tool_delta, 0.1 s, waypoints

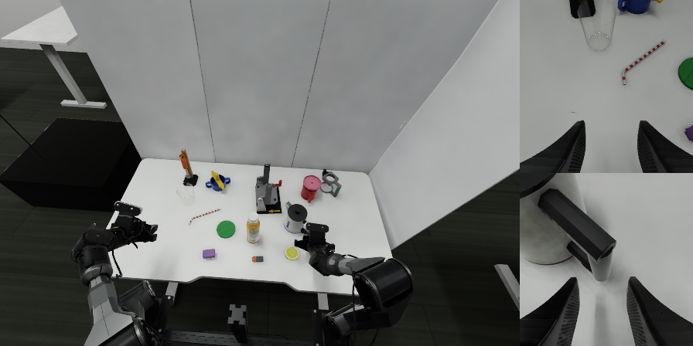R 232 871 384, 8 73 68, 99 -1 -11, 33. L -345 721 351, 19 77 61, 96 -2 -27, 37. Camera 938, 3 77 63, 100 -3 0

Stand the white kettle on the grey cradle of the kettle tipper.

R508498516500502501501 L501500500500499500501
